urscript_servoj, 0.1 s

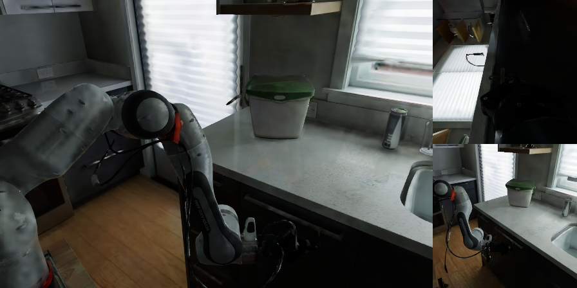R joints 5 58 -20 -110 -143 109 97, 659 -309 -114, 74 -67 2, 3 1 -100, 3. Camera 25 -597 544, 60 67 -44, 74 -68 -2
servoj([0.0793, 1.0131, -0.3450, -1.9202, -2.4954, 1.8970, 1.6972])
rq_move(247)

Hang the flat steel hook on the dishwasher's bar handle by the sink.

servoj([0.0739, 1.0263, -0.3406, -1.8859, -2.4820, 1.9119, 1.6815])
rq_move(254)
